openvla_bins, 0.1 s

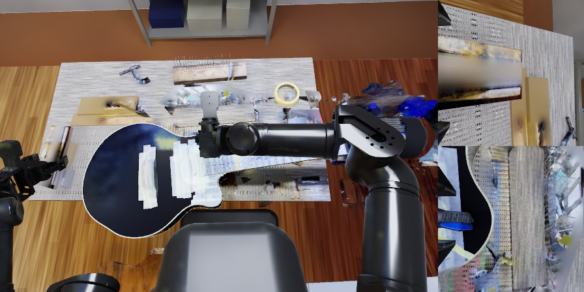R -15 -19 834, 3 0 100, 100 -3 -3, 51. L -584 36 894, 8 -45 89, 100 6 -6, 99. Camera 901, -4 -31 -95

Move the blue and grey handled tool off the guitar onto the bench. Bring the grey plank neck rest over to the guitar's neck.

128 127 128 128 128 127 22 128 128 128 128 128 128 133
